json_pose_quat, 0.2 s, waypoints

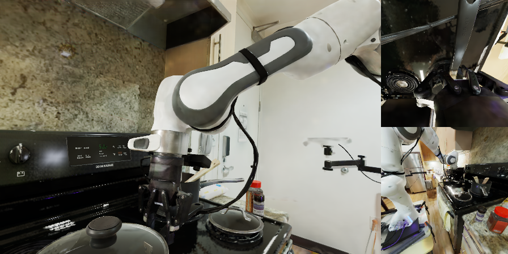R 585 171 73, -3 15 -99, -99 14 5, 53. Camera 349 513 295, 45 -89 2, -89 -45 5
{"arm": {"position": [0.585, 0.171, 0.073], "rotation": [0.039, -0.654, 0.753, 0.065], "gripper": 0.053}}

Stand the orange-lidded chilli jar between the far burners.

{"arm": {"position": [0.584, 0.164, 0.088], "rotation": [0.034, -0.648, 0.758, 0.066], "gripper": 0.055}}
